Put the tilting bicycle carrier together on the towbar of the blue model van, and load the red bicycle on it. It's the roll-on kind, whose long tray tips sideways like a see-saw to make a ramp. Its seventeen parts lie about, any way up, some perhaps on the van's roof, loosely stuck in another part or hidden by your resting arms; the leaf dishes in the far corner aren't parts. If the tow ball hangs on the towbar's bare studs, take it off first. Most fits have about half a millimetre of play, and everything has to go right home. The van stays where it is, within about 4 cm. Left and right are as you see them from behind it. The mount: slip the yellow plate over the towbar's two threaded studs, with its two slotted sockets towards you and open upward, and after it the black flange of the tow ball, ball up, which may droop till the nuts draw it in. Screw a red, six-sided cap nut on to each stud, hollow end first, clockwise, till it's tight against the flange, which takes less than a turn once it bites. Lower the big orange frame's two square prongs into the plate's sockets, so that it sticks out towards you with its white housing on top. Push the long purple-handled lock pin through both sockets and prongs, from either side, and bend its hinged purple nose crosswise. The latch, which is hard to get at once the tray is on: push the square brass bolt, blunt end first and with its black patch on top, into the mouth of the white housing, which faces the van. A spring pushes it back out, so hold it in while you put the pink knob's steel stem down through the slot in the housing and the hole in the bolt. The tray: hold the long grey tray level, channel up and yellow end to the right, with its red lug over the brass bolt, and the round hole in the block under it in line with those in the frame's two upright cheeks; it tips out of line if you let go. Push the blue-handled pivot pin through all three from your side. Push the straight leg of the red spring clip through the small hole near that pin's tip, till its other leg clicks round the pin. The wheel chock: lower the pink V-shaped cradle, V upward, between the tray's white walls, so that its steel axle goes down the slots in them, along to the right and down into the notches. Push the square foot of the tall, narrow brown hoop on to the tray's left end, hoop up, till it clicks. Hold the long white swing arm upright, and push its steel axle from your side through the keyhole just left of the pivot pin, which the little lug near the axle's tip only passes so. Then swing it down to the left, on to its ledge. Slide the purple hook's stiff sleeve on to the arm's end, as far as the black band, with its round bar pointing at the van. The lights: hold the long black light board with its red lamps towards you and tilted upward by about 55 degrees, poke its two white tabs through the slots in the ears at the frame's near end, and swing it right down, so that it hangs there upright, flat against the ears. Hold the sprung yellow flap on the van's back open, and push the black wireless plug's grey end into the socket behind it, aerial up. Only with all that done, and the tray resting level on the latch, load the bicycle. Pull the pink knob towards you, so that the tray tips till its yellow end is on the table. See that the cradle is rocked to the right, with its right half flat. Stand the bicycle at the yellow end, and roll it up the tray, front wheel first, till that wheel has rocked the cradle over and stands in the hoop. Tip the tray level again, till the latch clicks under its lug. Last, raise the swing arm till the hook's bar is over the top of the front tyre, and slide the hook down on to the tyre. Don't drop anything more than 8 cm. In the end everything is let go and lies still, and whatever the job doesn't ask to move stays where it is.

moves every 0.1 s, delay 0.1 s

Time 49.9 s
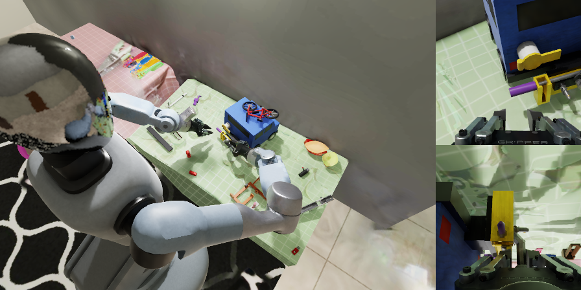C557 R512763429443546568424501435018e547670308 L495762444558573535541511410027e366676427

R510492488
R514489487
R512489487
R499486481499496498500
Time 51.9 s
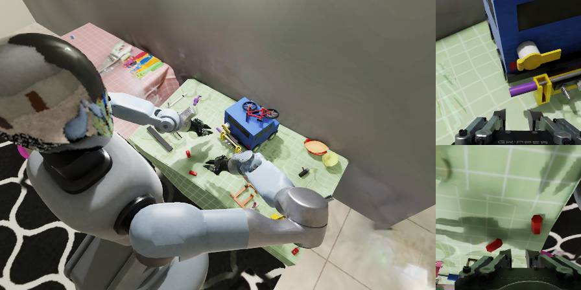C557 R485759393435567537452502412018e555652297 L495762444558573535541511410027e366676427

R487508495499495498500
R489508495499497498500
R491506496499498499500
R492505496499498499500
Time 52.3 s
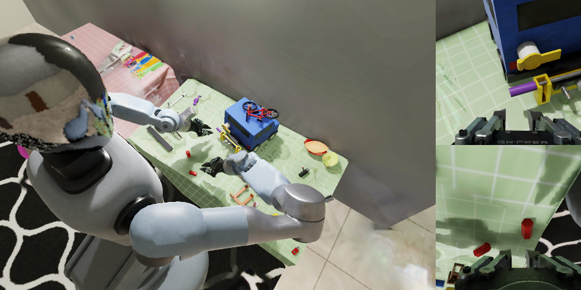C557 R480762391435569533456502410018e554653300 L495762444558573535541511410027e366676427

R494504497499498499500
R494503497499498499500
R495503498
R495503498500498499500
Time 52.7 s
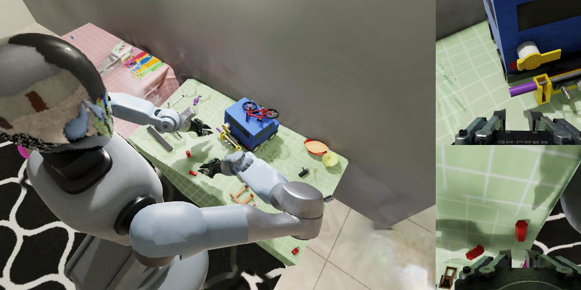C557 R478763390435570530458501409018e554653301 L495762444558573535541511410027e366676427

R495504498
R497502499
R499501499
hold
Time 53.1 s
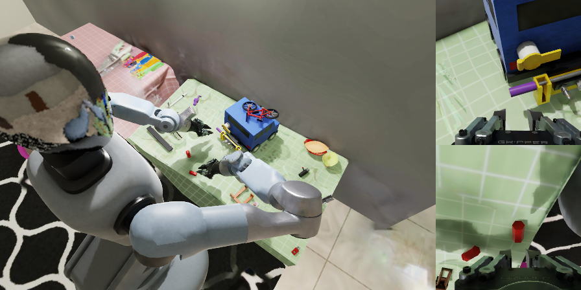C557 R477764389436570530459501409018e554654302 L495762444558573535541511410027e366676427

hold
R498512499500499500523
R497521500500499500523
R500519499499500499516
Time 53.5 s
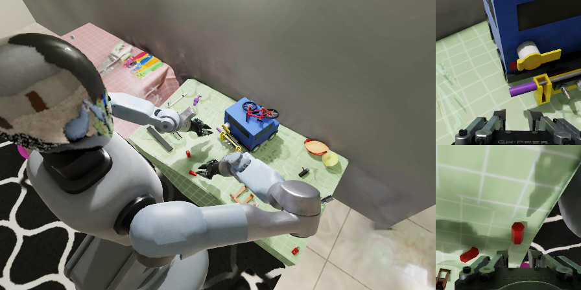C557 R476768389435570529460501408036e553656303 L495762444558573535541511410027e366676427

R501515501500500499505
R499514503
R499511501
R498508502
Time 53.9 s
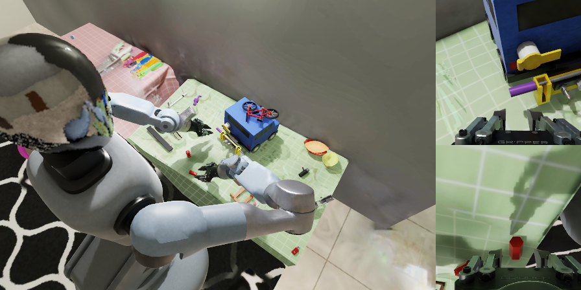C557 R475773389435571528460501408040e552659306 L495762444558573535541511410027e366676427

R497506503
R496506502
R499504502
R499504502
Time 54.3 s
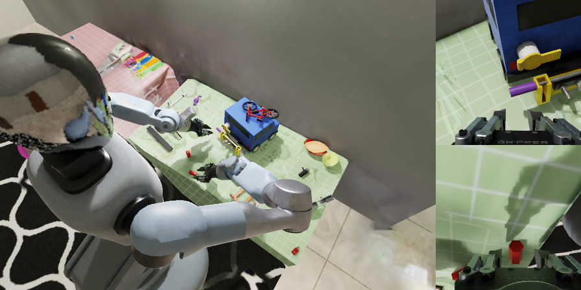C557 R474775390435571529460501408040e551661307 L495762444558573535541511410027e366676427

R498504503
R497505503
R498505503
R499503502
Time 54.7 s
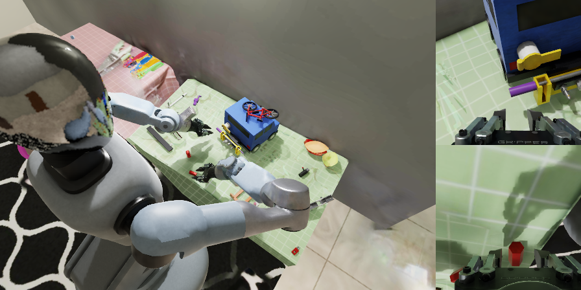C557 R472777390435571529460501408040e550662308 L495762444558573535541511410027e366676427

R500501502
hold
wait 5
R501500500500500500460
R501500500500500500460
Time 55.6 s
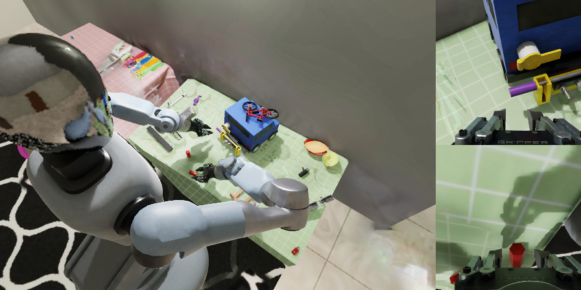C557 R472777391436571529460501408024e550662309 L495762444558573535541511410027e366676427

R500500500500500500471
R500500500500500500482
R500500500500500500482
R500500500500500500482
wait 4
R500490500 L499498496495506499500
R500480500 L498496493490511498500
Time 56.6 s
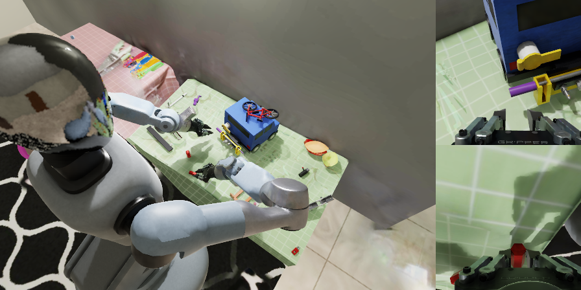C557 R473776390436571528460501408019e551661306 L495762441562574527535505406027e364673428

R503478502500508500490 L495495499489511498500
R505483503500516500490 L497497496489512498500
R505488500500518500490 L497499496490512498500
R503488503501518500490 L496500496489511498500
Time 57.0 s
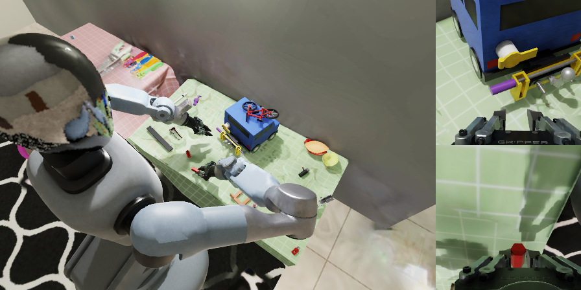C557 R477770392444572541443502418019e553659300 L494761438567574505519489402027e361669429

R504489504500518500490 L496501496489511498500
R505491504500518500490 L497502497490511498500
R506492506500518500490 L498502497489512498500
R505493505500518500490 L499502495489512498500e517497507
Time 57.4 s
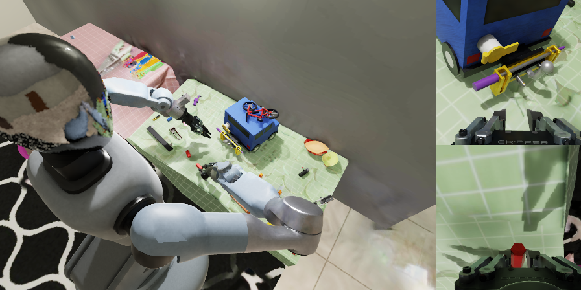C557 R482768395459573555422503437019e553661292 L493761433568570479500471404027e363667430

R506493506501518500490 L499503497490511498500
R505494506500518500490 L498504496489512498500
R506495506500518500490 L499505496489512498500
R506494507501518500490 L500507498490511499500
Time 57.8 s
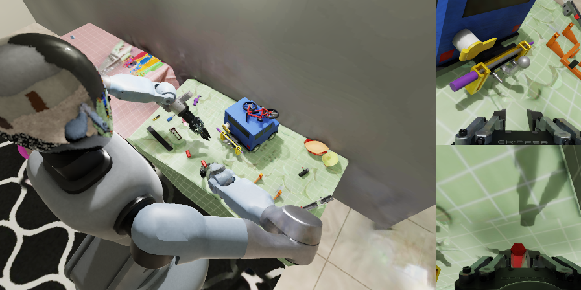C557 R487766398478573564408505462019e552666289 L492761429564562454481455413027e373668432

R506496507500518500490 L500508497489511499500
R505496508500518500490 L501508498489511498500
R506496508500518500490 L500507504495506499500
R506497507500518500490 L500505507
